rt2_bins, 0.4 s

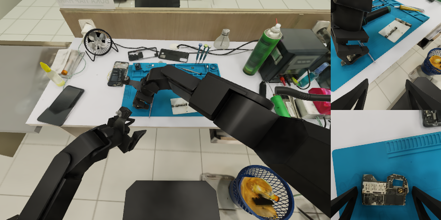R 590 147 20, 9 48 -88, 98 -18 0, 84. L 424 129 93, 58 -56 -59, -69 -73 1, 58. Base. Camera 218 26 569, 50 1 -87, 0 -100 -1

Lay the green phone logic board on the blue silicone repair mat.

0 126 126 129 122 130 128 36 128 128 128 128 128 128 102 128 128 128
